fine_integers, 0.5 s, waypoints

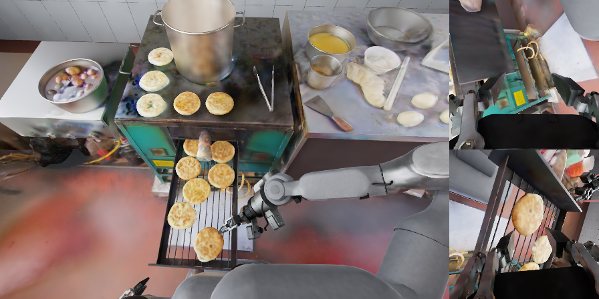R 221 64 102, -30 54 -78, -39 68 62, 55. L 32 361 -13, 68 -53 -52, -41 32 -86, 76. Camera 107 63 948, 48 2 -88, 4 -100 0
22114,6387,10197,7230,-27297,-9549,5527,3230,36112,-1281,-10617,21682,-12252,7594

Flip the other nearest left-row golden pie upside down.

28171,17476,8011,-120,-29068,-12044,5639,3260,36115,-1288,-10637,21680,-12249,7596
